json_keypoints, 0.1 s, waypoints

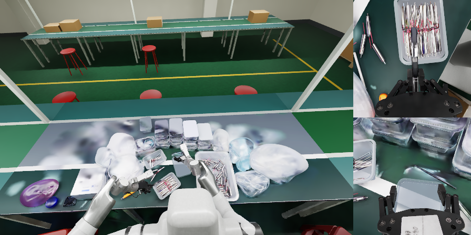R 534 31 92, 70 38 -60, 42 -90 -8, 70. L 290 236 143, 28 -48 -83, -86 -50 0, 10. Camera -68 36 1161, 69 1 -72, -2 -100 -3
{"right": {"points": [449.2, -14.7, 164.2, 514.6, 71.5, 95.6, 552.6, -9.6, 88.6]}, "left": {"points": [257.4, 293.9, 243.3, 277.4, 228.9, 143.3, 303.4, 244.0, 143.2]}}

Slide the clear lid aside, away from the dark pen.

{"right": {"points": [441.1, 16.3, 155.9, 503.1, 97.6, 78.8, 543.8, 17.6, 79.2]}, "left": {"points": [258.0, 294.9, 243.2, 281.8, 232.1, 143.3, 299.2, 242.1, 143.2]}}
